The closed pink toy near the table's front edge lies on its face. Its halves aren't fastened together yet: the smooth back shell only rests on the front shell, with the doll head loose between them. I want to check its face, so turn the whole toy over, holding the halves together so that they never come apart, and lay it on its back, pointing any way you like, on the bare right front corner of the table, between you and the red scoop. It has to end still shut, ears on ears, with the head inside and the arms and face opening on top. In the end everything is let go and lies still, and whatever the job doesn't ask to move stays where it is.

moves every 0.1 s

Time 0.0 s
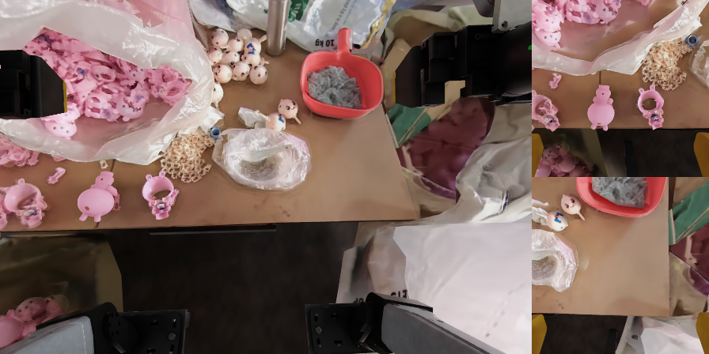C565 R559557309497586550600500506093 L430557302498589545600499507093

L497513494501501500500
L494527488502502500500
L492536483503503500500
L495518490507504501500
L496513494510505501500
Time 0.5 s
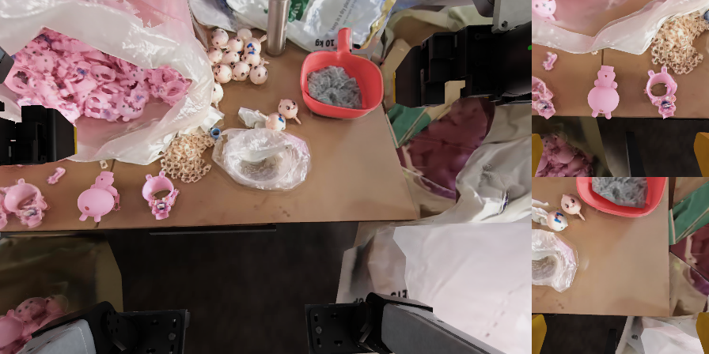C565 R559557309497586550600500506093 L427570295498591541600499508093

L495517495510506501500
L494527488509506500500
L497517493508506501500
L497516495509507501500
L496518495510507501500
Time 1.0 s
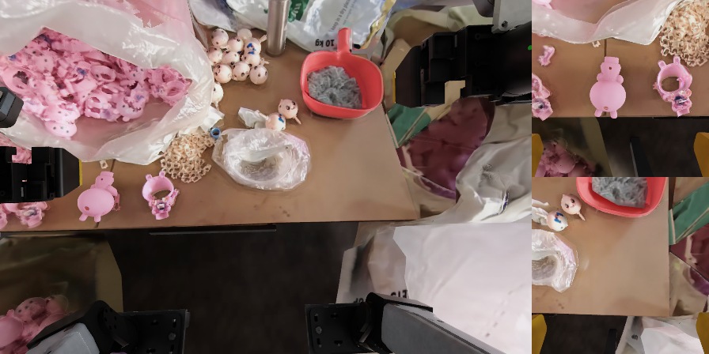C565 R559557309497586550600500506093 L423582289499590544600498506093

L494528488509506501500
L497518493508506501500
L498517497509508501500
L496520498510508501500
L496528494509507501500
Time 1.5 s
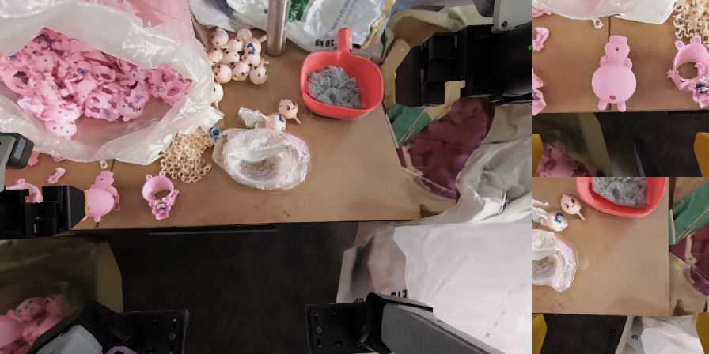C565 R559557309497586550600500506093 L420595283501588547600497505093

L498520497508507501500
L499514505509508502500
L499510509509508503500
L500512509509507502500
L500510508508506501500
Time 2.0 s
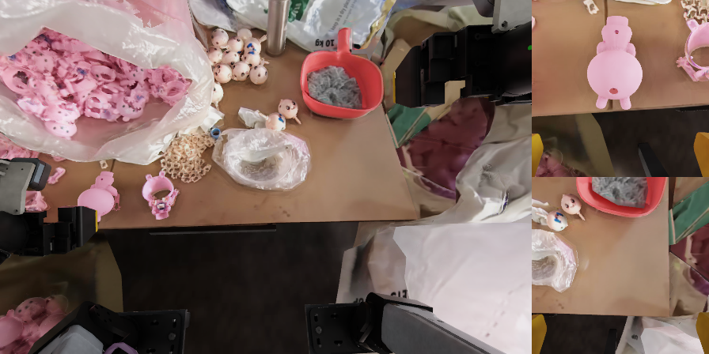C565 R559557309497586550600500506093 L419604281502587550600497499093

L499507509508505501500
L500505509507504501500
L501505508506504500500
L501505507505503499500
L501505506505503499500
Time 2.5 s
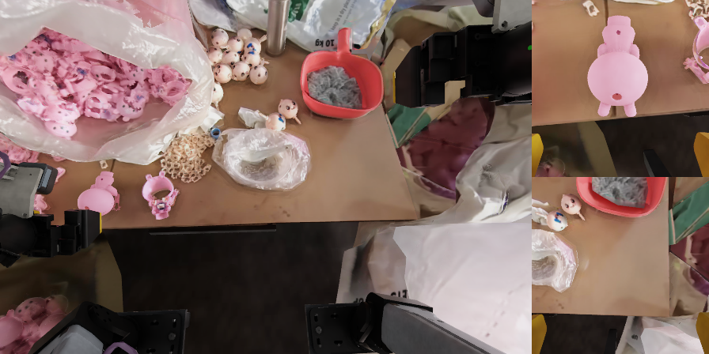C565 R559557309497586550600500506093 L418608282502585552600499497093

L501506505505503499500
L502503505505503499500
L503500505504503499500
L503498505504503499500
L503498504504502498500
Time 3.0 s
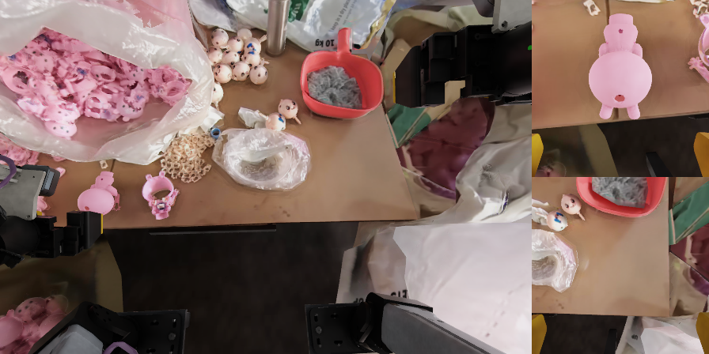C565 R559557309497586550600500506093 L418609282502585553600500496093

L504498504504502498500
L504498504503502498500
L504499503503502498500
L503499502
L502500501
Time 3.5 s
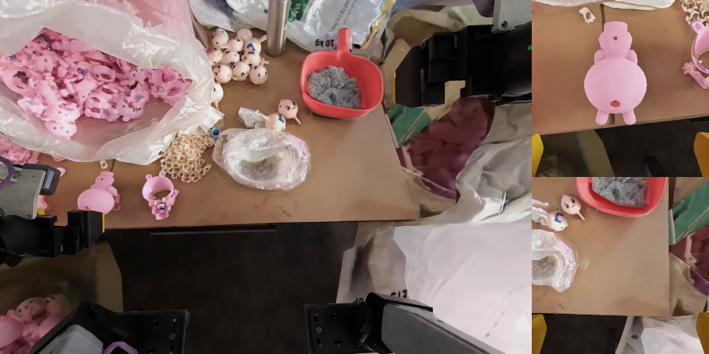C565 R559557309497586550600500506093 L419609283504583556600498495093

hold
hold
hold
hold
L494507508501499502500
L488513516502498504500
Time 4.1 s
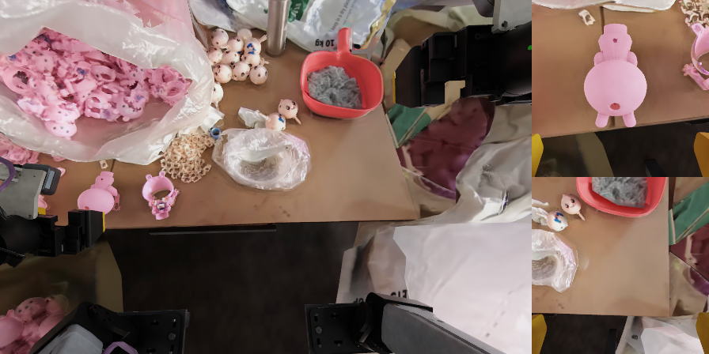C565 R559557309497586550600500506093 L418610284504582557600498494093

L489520521502498503500
L490522523502497503500
L491521522501497504500
L491518521501496504500
L491512517501496504500
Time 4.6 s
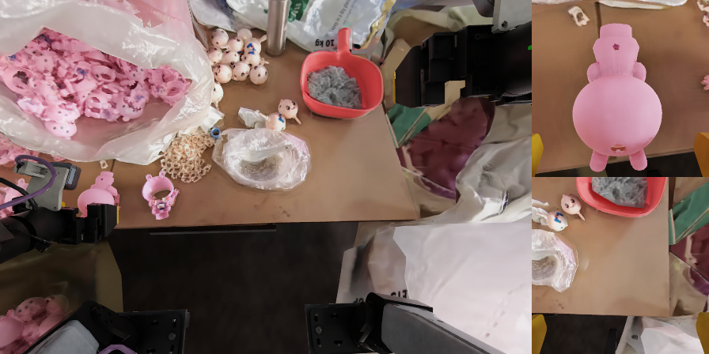C565 R559557309497586550600500506093 L418620291506582557600497493093

L492510514501496504500
L493509512501496503500
L495509510500497503500
L496509508499497502500
L496507507499497502500
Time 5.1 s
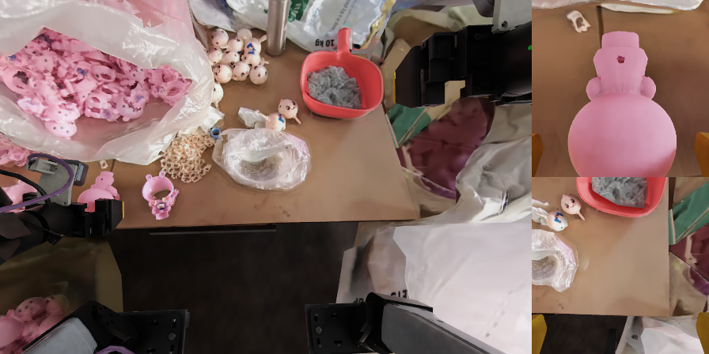C565 R559557309497586550600500506093 L418624294505581558600498494093

L496507506499497502500
L498508503498498501500
L500508501497499501500
L500507500497499500500
L500505500497499501500
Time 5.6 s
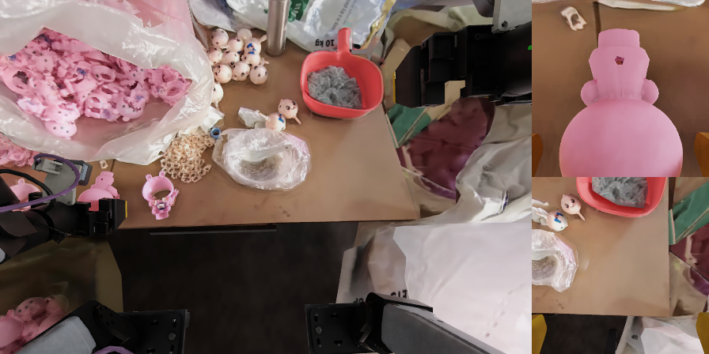C565 R559557309497586550600500506093 L418626295506582557600497493093

L499504500498498501500
L499503501498498502500
L499503500498498501500
L498502500498498501500
L498502500498498501500
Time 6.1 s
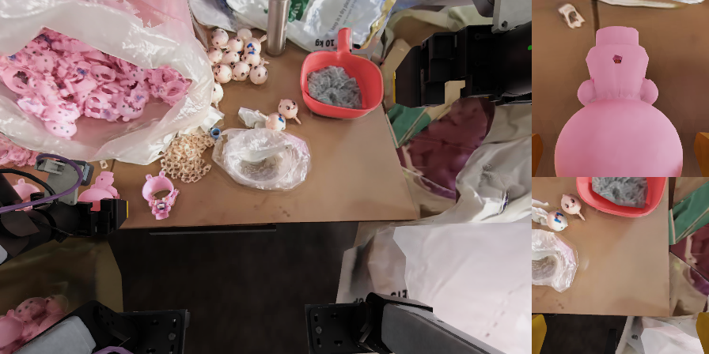C565 R559557309497586550600500506093 L419627295505582556600498494093

L498501500
hold
hold
hold
hold
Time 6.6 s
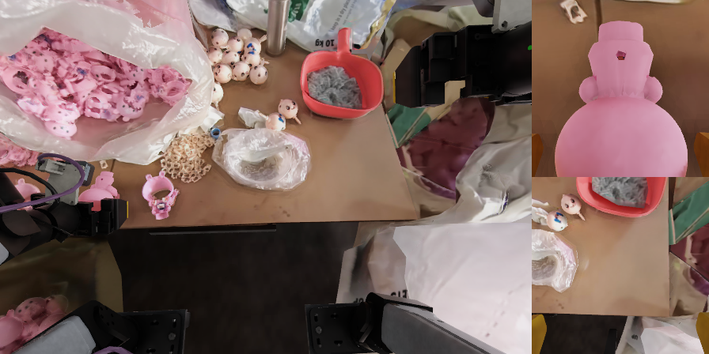C565 R559557309497586550600500506093 L418627295504583555600498495093

hold
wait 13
L500499501500500500463
L500499501500500500463
L500499501500500500481
L501501499500500500494
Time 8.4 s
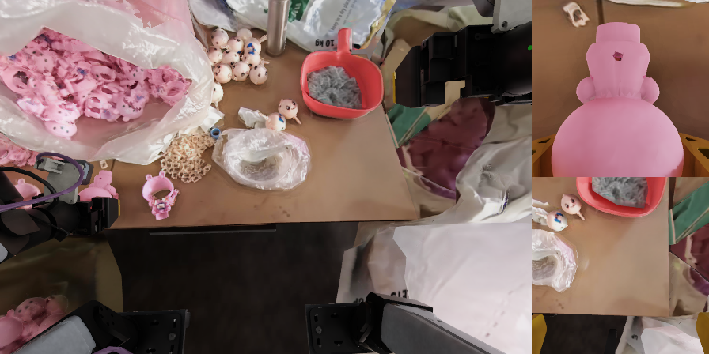C565 R559557309497586550600500506093 L418627295504583556600499495062

L501501499500500500494
L501501499500500500494
R494506501505495500500 L504486500497500496504
R488511503510490499500 L506471500493499491500
R487509503512489499500 L506469500493499491500
R482502506518485499500 L514468497490498487500
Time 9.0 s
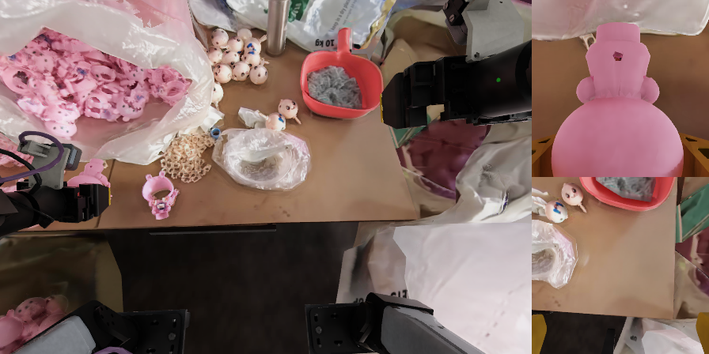C565 R558563308495586551599500511093 L416618299506584554600496495062

R478499510523482500500 L526473490485498481500
R475506509525478500500 L536471490482498476500
R473506511526477500500 L539470492481497475500
R473504513528476499500 L546476490478496473500
R472501514529476499500 L550479488477496472500
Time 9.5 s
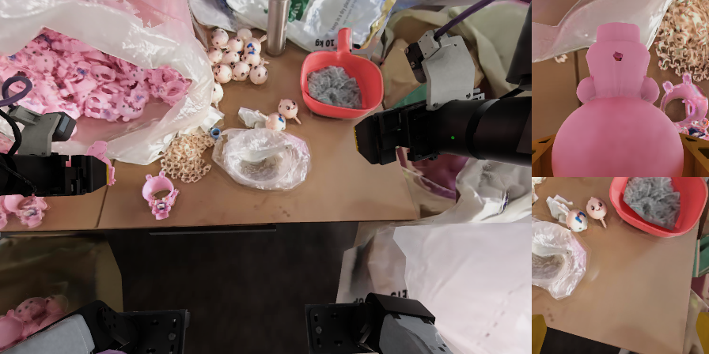C565 R551574308483574565595495531093 L425605302522589541597477498062

R478494513524481499500 L539486487481496477500
R478492512524481500493 L539486487482495478500
R477493512525481500493 L542484489481495478500
R479496508521483500500 L538485492484496481500
R479496507521483499500 L540484494484496481500
